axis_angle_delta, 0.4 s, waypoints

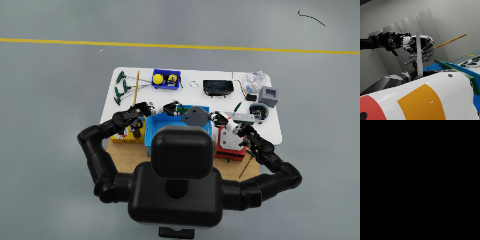R 443 -140 272, 14 96 24, 92 -4 -39, 6, tips -40 134 182, -45 166 202, -47 126 145, -65 132 133, -87 137 128. L 454 -3 296, -17 -98 -5, 96 -16 -24, 28, tips 36 105 197, 39 169 208, 41 119 149, 61 124 139, 84 127 136. Camera -169 -10 1284, 50 2 -87, 6 -100 2

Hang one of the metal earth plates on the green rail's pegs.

right position: 0.0 0.0 0.0; rotation: 0.67 -0.31 0.68 0.1; gripper: 0.0; thumb: 0.0 0.0 0.0; index: 0.0 0.0 0.0
left position: -0.5 -3.4 -0.4; rotation: 0.02 -0.77 -0.64 2.1; gripper: 2.5
